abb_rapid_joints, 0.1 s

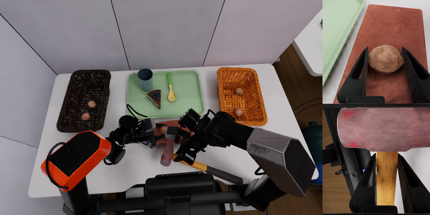R joints 46 106 -72 44 36 -17, 148 -40 90, -27 58 -77, 83 -26 -49, 24. L joints -35 114 -31 -61 -37 15, 269 3 58, 22 -93 -30, -97 -23 0, 40. Camera 50 29 766, 42 -3 -91, -7 -100 0
T_ROB_R: MoveAbsJ [46.2,105.6,-72.2,43.8,36.1,-16.7], vmax, fine, tool0;
T_ROB_R: g_MoveTo 23.8;
T_ROB_L: MoveAbsJ [-35.2,114.0,-31.5,-60.9,-37.3,14.6], vmax, fine, tool0;
T_ROB_L: g_MoveTo 39.5;

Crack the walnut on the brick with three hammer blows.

T_ROB_R: MoveAbsJ [40.9,103.0,-72.2,41.9,44.8,-12.8], vmax, fine, tool0;
T_ROB_R: g_MoveTo 0.0;
T_ROB_L: g_MoveTo 0.0;
